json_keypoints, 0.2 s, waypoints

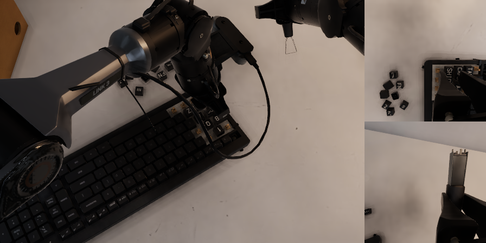R 549 -136 110, 69 19 -70, 28 -96 1, 24. L 390 -7 44, 11 -17 -98, -82 -57 0, 28. Camera 21 -1 674, 45 4 -89, 6 -100 -2
{"right": {"points": [466.5, -158.0, 194.3, 542.9, -114.6, 109.7, 554.9, -156.5, 110.3]}, "left": {"points": [376.8, 12.7, 161.1, 370.4, -20.7, 43.6, 409.6, 6.5, 43.4]}}

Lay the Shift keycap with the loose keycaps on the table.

{"right": {"points": [466.5, -157.9, 194.1, 546.0, -125.6, 109.6, 551.5, -144.9, 109.8]}, "left": {"points": [378.2, 12.2, 156.1, 370.9, -19.8, 38.3, 409.6, 7.4, 38.0]}}
